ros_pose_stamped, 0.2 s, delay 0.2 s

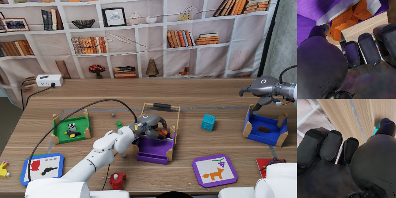R 594 -417 203, 31 -5 -95, -87 -42 -26, 71, tips -70 -124 233, -69 -209 232, -28 -136 138, -7 -141 132, 7 -152 120. L 563 -42 42, 5 -46 -89, 98 -16 13, 24, tips -63 150 220, -63 183 219, -32 148 126, -15 158 120, 5 162 111. Camera -182 47 963, 73 -2 -68, -4 -100 -1
right_pose: {position: {x: 0.5942, y: -0.4170, z: 0.2030}, orientation: {x: -0.828, y: 0.537, z: -0.146, w: 0.064}}
right_gripper: {position: 0.0709}
right_thumb: {thumb_x: -0.0699, thumb_y: -0.1235, thumb_z: 0.2326}
right_index: {index_x: -0.0688, index_y: -0.2087, index_z: 0.2317}
right_middle: {middle_x: -0.0282, middle_y: -0.1362, middle_z: 0.1377}
right_ring: {ring_x: -0.0068, ring_y: -0.1408, ring_z: 0.1324}
right_little: {little_x: 0.0068, little_y: -0.1522, little_z: 0.1204}
left_pose: {position: {x: 0.5632, y: -0.0419, z: 0.0418}, orientation: {x: 0.750, y: 0.617, z: -0.132, w: 0.197}}
left_gripper: {position: 0.0238}
left_thumb: {thumb_x: -0.0632, thumb_y: 0.1500, thumb_z: 0.2198}
left_index: {index_x: -0.0628, index_y: 0.1828, index_z: 0.2194}
left_middle: {middle_x: -0.0316, middle_y: 0.1480, middle_z: 0.1255}
left_ring: {ring_x: -0.0155, ring_y: 0.1576, ring_z: 0.1203}
left_little: {little_x: 0.0046, little_y: 0.1619, little_z: 0.1112}

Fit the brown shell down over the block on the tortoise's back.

right_pose: {position: {x: 0.5942, y: -0.4168, z: 0.2030}, orientation: {x: -0.829, y: 0.537, z: -0.146, w: 0.065}}
right_gripper: {position: 0.0723}
right_thumb: {thumb_x: -0.0698, thumb_y: -0.1239, thumb_z: 0.2326}
right_index: {index_x: -0.0685, index_y: -0.2080, index_z: 0.2318}
left_pose: {position: {x: 0.5630, y: -0.0417, z: 0.0485}, orientation: {x: 0.751, y: 0.617, z: -0.131, w: 0.197}}
left_gripper: {position: 0.0281}
